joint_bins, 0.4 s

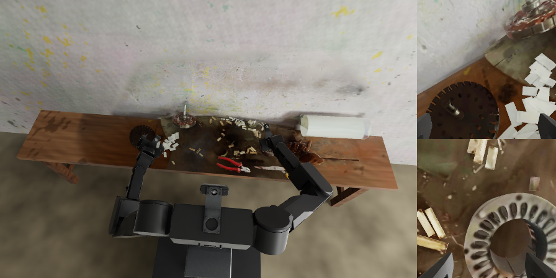R joints -50 43 63 -79 -60 -13 61, 544 -285 76, 38 5 -92, 32 -94 8, 57. L joints 3 -32 3 108 9 -16 -45, 464 342 167, 90 1 -44, -22 -85 -47, 85. Camera -168 5 1327, 50 3 -87, 8 -100 1

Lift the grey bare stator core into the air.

124 124 121 140 116 97 152 157 125 129 106 134 99 118 170 218
